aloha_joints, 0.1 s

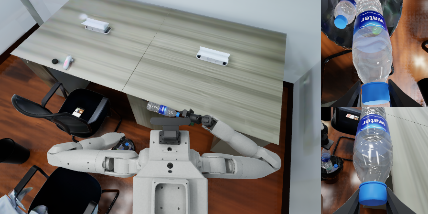R joints -6 -67 18 148 -45 -35 18, 355 -66 93, 39 82 -42, 92 -30 26, 31. L joints 25 82 -80 -119 -47 22 63, 262 438 -317, 5 34 -94, -81 57 16, 36. Camera -151 24 1142, 47 3 -88, 3 -100 -2
[0.430, 1.424, -1.390, -2.071, -0.825, 0.384, 1.091, 0.40, -0.110, -1.169, 0.312, 2.581, -0.787, -0.615, 0.307, 0.35]

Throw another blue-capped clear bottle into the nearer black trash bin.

[0.366, 1.351, -1.410, -2.000, -0.870, 0.454, 1.055, 0.00, -0.118, -1.188, 0.326, 2.581, -0.810, -0.593, 0.294, 0.00]
